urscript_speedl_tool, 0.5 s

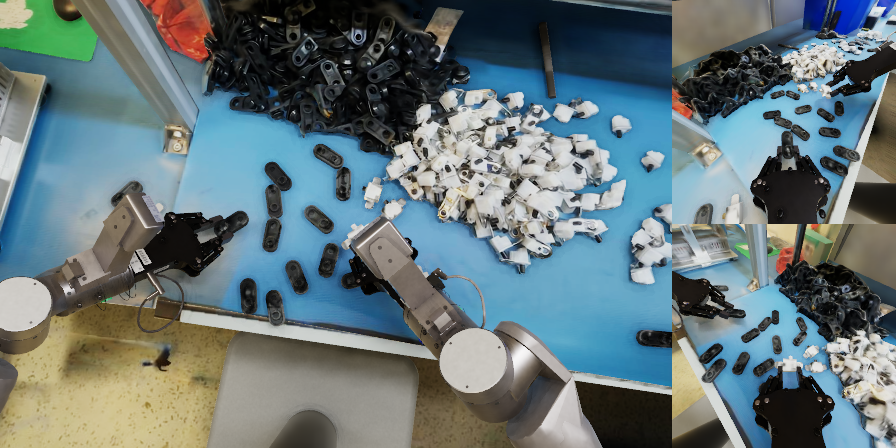R 37 693 137, -43 64 64, 79 -8 61, 24. L -168 697 158, 70 54 46, 55 0 -84, 21. Camera 749, -1 97 23, 100 1 0

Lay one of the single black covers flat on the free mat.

speedl(in_tool([0.001, 0.001, 0.000, 0.00, 0.00, 0.00]), a=5) # right
rq_move(255) # right
speedl(in_tool([-0.106, -0.088, -0.055, 0.00, 0.00, 0.00]), a=5) # left
rq_move(255) # left
